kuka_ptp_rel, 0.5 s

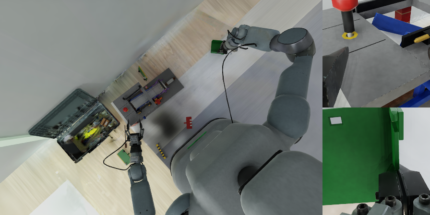R joints -9 28 -83 51 -125 8 32, 364 -566 49, 13 11 -99, -67 74 0, 3. L joints 92 -40 -13 -98 -31 -24 12, 391 198 253, 79 -57 -23, -60 -80 -3, 65. Camera 294 68 1283, 4 -4 -100, -68 -74 0

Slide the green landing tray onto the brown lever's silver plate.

R: PTP_REL {A1 4.86, A2 -3.10, A3 -0.84, A4 11.18, A5 -5.33, A6 3.99, A7 -1.60}
R: GRIP(0.0)
L: PTP_REL {A1 5.60, A2 -0.59, A3 0.74, A4 -9.04, A5 9.21, A6 6.03, A7 -4.59}
L: GRIP(100.0)
